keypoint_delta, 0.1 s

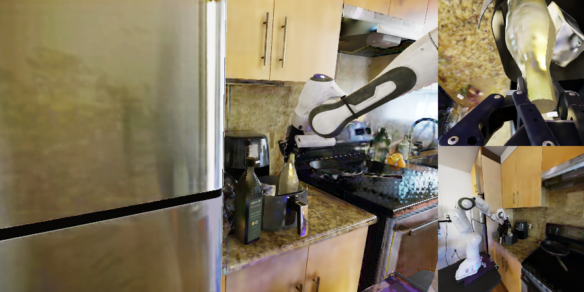R 293 244 875, -7 90 43, -99 1 -17, 32. Camera 507, 0 22 98, 100 -1 0

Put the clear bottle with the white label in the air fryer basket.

R500506500466500496528499506
